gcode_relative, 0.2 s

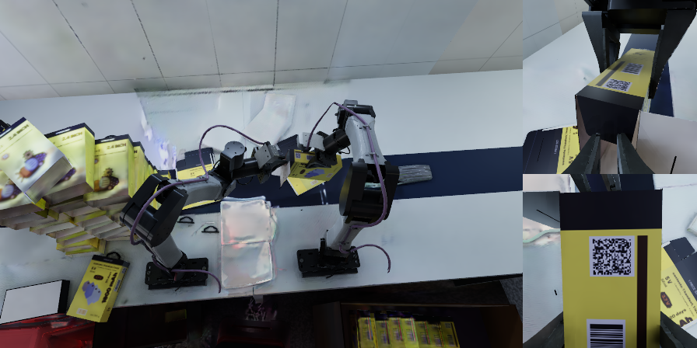R 297 -207 190, 3 56 -83, 100 -8 -1, 44. L 295 -118 199, 25 -95 -21, -97 -25 -5, 11. Camera -145 -22 968, 46 -3 -89, -8 -100 -1

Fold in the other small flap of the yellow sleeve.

T1 G91 G1 X0.0 Y0.0 Z0.0 A0.0 B0.0 C0.0 S33.4
T2 G91 G1 X3.9 Y23.3 Z-17.5 A-0.3 B-0.1 C0.1 S10.0
